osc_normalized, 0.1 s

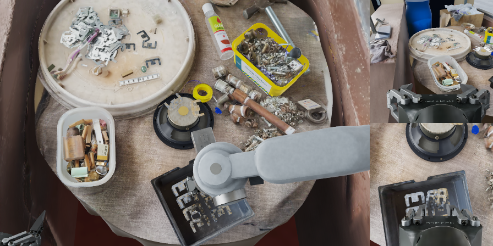R 349 -36 27, 17 3 -99, 17 -98 0, 43. L 304 335 195, 79 -23 -57, -29 -96 -1, 102. Camera 98 35 1024, 38 -4 -92, -10 -99 0

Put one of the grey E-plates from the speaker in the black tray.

[0.004, 0.000, 0.002, 0.000, 0.000, 0.000, -0.09, 0.000, 0.000, 0.000, 0.000, 0.000, 0.000, -1.00]
